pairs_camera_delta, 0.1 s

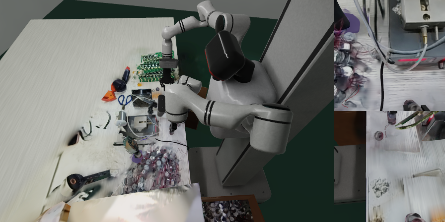R -1 -136 1193, -1 84 54, -100 -2 1, 23. L 25 87 1024, -17 60 78, 0 -80 61, 23. Camera 924, 0 -61 -79

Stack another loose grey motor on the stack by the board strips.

R: position x=+3 y=-2 z=+1 rotation rx=+0.2 ry=+0.0 rz=+0.1 grip=-23 | L: position x=+2 y=-1 z=+2 rotation rx=+0.0 ry=+0.6 rz=+0.6 grip=-23
